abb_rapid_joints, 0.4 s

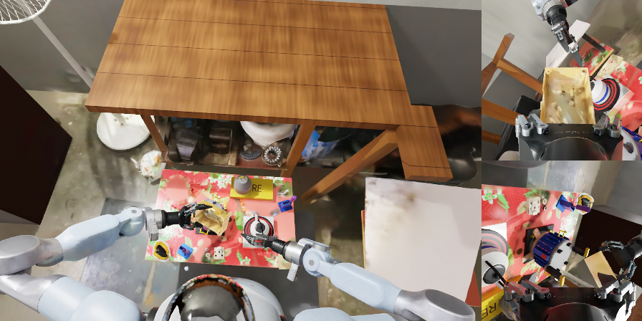R joints -17 13 -63 121 -71 3 8, 314 -71 235, 37 78 -50, -20 59 78, 103. L joints -8 -20 84 -102 13 -34 -12, 374 87 258, 24 -91 -33, -56 15 -82, 81. Camera 75 -31 1362, 45 1 -89, 6 -100 2
T_ROB_R: MoveAbsJ [-17.2,13.1,-63.2,121.2,-70.8,3.0,8.1], vmax, fine, tool0;
T_ROB_R: g_MoveTo 102.8;
T_ROB_L: MoveAbsJ [-8.4,-20.5,84.4,-102.1,13.2,-33.6,-12.5], vmax, fine, tool0;
T_ROB_L: g_MoveTo 80.9;

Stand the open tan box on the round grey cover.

T_ROB_R: MoveAbsJ [-17.9,13.0,-63.6,122.2,-70.9,1.9,7.4], vmax, fine, tool0;
T_ROB_R: g_MoveTo 103.4;
T_ROB_L: MoveAbsJ [-18.0,-21.0,84.9,-104.8,-25.2,-18.8,21.0], vmax, fine, tool0;
T_ROB_L: g_MoveTo 39.8;
